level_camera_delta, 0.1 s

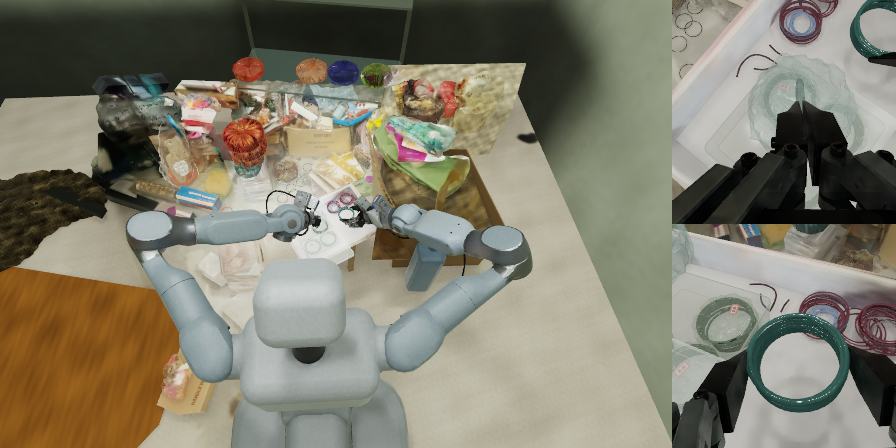R 40 1214 765, -64 62 45, 57 -1 82, 63. L -71 1160 714, 22 82 53, 93 -1 -37, 3. Camera 1625, 0 86 51, 100 0 0

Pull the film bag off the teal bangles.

R508520505500511500488 L466513497500500500497
